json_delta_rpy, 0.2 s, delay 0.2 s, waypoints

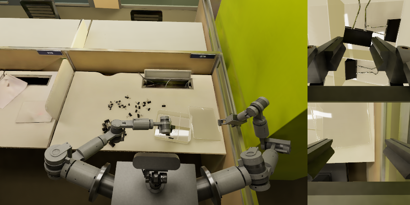R 402 -478 272, 24 3 -97, -4 -100 -4, 74. L 448 -106 60, 22 -17 -96, -97 11 -24, 40. Camera -178 8 1437, 54 1 -84, 4 -100 1

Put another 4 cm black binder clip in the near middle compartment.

{"right": {"position": {"x": 0.2, "y": 0.3, "z": 0.1}, "rotation": {"roll": 0.0, "pitch": -0.1, "yaw": 0.0}}, "left": {"position": {"x": -2.1, "y": 3.9, "z": -18.0}, "rotation": {"roll": -0.2, "pitch": -0.1, "yaw": 0.1}, "grip": 0.63}}
